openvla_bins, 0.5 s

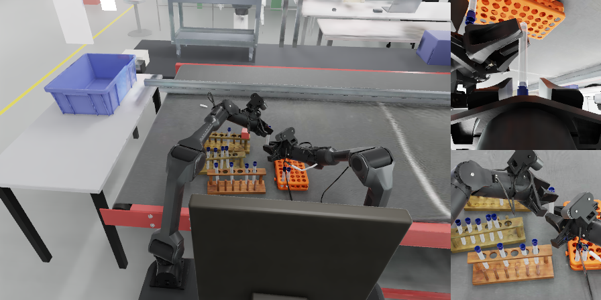R 175 -14 1240, -67 -20 72, -72 43 -55, 11. L 161 -83 1197, 76 25 60, -39 -57 72, 35. Camera 927, 0 -78 -63

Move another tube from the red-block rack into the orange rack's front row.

128 127 128 128 128 129 12 128 128 128 129 128 128 27
